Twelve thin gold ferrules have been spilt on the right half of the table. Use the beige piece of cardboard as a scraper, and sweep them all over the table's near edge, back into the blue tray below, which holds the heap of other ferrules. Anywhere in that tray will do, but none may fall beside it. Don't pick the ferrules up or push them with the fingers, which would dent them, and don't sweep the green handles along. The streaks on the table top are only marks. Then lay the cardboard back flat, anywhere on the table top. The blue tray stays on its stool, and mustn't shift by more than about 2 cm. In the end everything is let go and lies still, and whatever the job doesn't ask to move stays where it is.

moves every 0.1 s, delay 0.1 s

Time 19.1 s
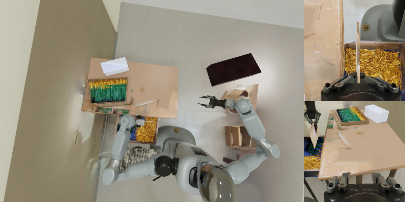C585 R587787278421559519524500597048e691757188 L478818236531595495490498400004e429745155

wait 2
L499486519
L499471539499499500498
L497478558499498501498e487467563
L496493565498497501498
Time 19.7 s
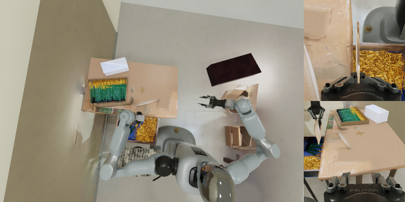C585 R587787278421559519524500597048e691757188 L479812247531595495491498400004e427740166

L495500567498497500498
L494500567498497500498
L493500567497497501498
L493500568497497501498
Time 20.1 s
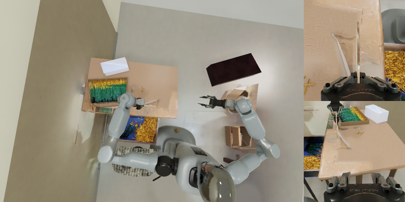C585 R587787278421559519524500597048e691757188 L479810273531595493493495400004e427728194

L493500569498497501498
L493500569498496501498
L493500569498496501498
L493499570499496501498
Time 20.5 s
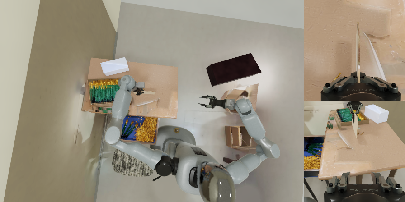C585 R587787278421559519524500597048e691757188 L479810297531595491495492400004e436720218

L493506558499497500498e545498554
L493513545499497500498e542504544
L488520521499497502514
L492519506
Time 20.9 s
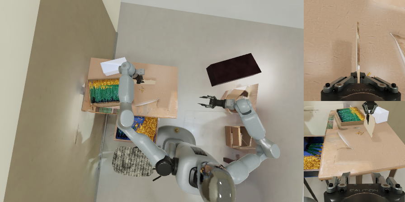C585 R587787278421559519524500597048e691757188 L479813320531594489498489401004e455721241

L496519498
L498520497500500500495
L498512486500500500492
L499504475500500500494
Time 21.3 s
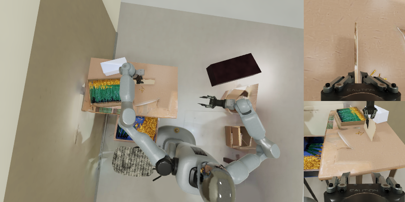C585 R587787278421559519524500597048e691757188 L477820320530595490499490401011e455723241

L499500465e474483472
L502501459e474484468
L501502455
L502502454
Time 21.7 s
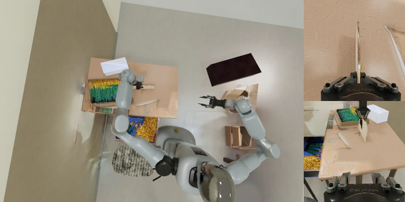C585 R587787278421559519524500597048e691757188 L476820308530595491499491400005e445718231

L503501455
L503500456
L503500456
L503500456
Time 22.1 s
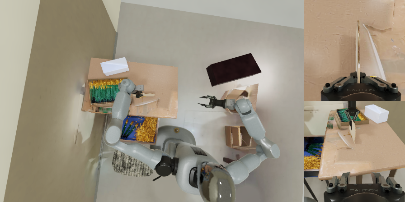C585 R587787278421559519524500597048e691757188 L476820291530595490499490400005e435719215

L503500457
L503500457
L503500457
L504500457
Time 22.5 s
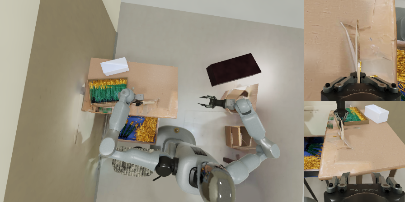C585 R587787278421559519524500597048e691757188 L476820274530595490499490400005e428725199

L504500457
L503499458
L503498459
L503498459
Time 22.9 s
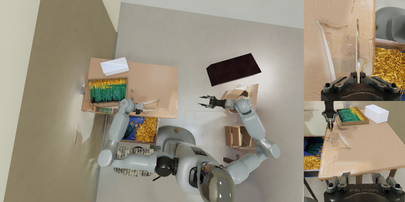C585 R587787278421559519524500597048e691757188 L475820257530595490499490401005e425735181

L503498461500500499496
L503499462
L502496467505500499500
L502493472510500499500e514506442
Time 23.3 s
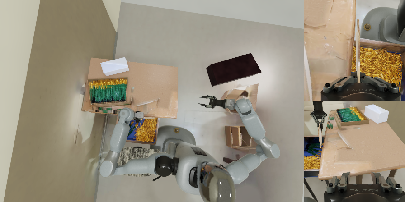C585 R587787278421559519524500597048e691757188 L476820242530595491499491400004e427743164

L502495484507500500500e509498463
L502497494
hold
hold
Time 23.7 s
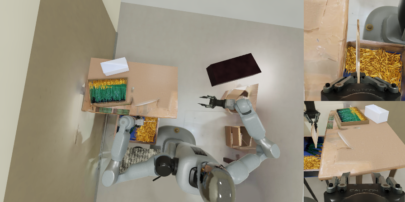C585 R587787278421559519524500597048e691757188 L476818236530595498499498400004e430745152

hold
hold
hold
hold
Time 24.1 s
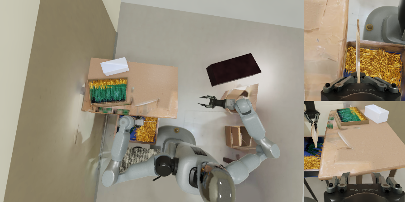C585 R587787278421559519524500597048e691757188 L476818236530595498499498400004e430745152

hold
L501489516505501499498
L502478533509501499498
L503484548516502500498e495490512
L503497553520502500498e496488507
L504504550520502499498
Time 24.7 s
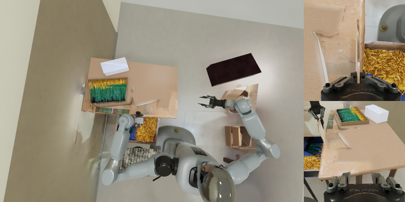C585 R587787278421559519524500597048e691757188 L477813251531594514498516401004e429744155

L504505551520502499498
L505508550519503500498
L505511549519503500498
L503518533513501499498
